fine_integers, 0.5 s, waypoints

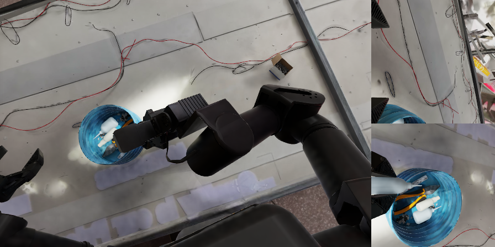R 288 100 161, 4 52 -85, 99 11 12, 27. L 371 442 156, 74 -30 -60, -37 -93 1, 103. Camera 206 -7 755, 14 -5 -99, -30 -95 0
28836,10012,16115,-18023,-20725,-6283,2667,37051,44168,15558,26104,-4984,13110,10300

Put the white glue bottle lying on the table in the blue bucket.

34068,15503,16233,-18462,-20360,-6786,1428,37051,44168,15558,26104,-4984,13110,10300
